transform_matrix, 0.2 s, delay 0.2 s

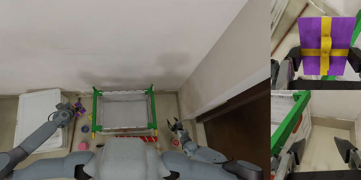R 310 -333 331, 78 26 -57, 31 -95 0, 60. L 371 411 377, 41 1 -91, 54 -81 23, 70. Camera 65 -25 1568, 37 -1 -93, 0 -100 2
right matrix: 0.541 0.309 0.782 0.310 0.174 -0.951 0.256 -0.333 0.823 -0.003 -0.569 0.331; gripper: 0.060
left matrix: 0.738 0.537 0.408 0.371 0.583 -0.812 0.014 0.411 0.339 0.227 -0.913 0.377; gripper: 0.070

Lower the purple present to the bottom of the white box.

right matrix: 0.541 0.309 0.783 0.310 0.174 -0.951 0.255 -0.333 0.823 -0.002 -0.568 0.331; gripper: 0.061
left matrix: 0.769 0.522 0.370 0.382 0.578 -0.814 -0.051 0.357 0.274 0.253 -0.928 0.381; gripper: 0.063
